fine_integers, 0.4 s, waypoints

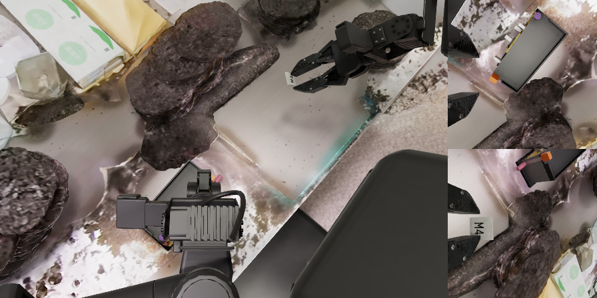R 334 -345 251, 49 46 -74, 80 -58 16, 31. L 294 7 291, 29 -21 -93, 63 -69 35, 50. Camera 178 68 946, 22 -23 -95, -72 -69 0
33385,-34534,25134,-24371,-13328,-10287,3056,29371,659,29062,26202,10422,2760,4988

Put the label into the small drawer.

31829,-18140,24719,-20971,-12303,-15530,0,29388,648,29078,26196,10439,2766,4997
